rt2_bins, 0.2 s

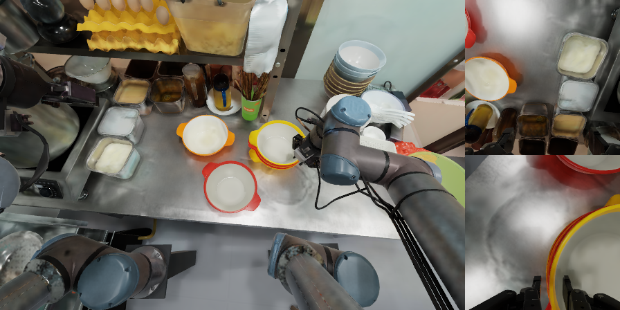R 366 -255 132, 8 4 -100, 82 57 9, 28. L 380 362 426, 48 -1 -88, 0 100 -1, 87. Camera 74 3 769, 44 -1 -90, -1 -100 0

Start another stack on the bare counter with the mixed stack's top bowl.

0 128 128 129 127 128 128 255 128 128 128 128 128 128 2
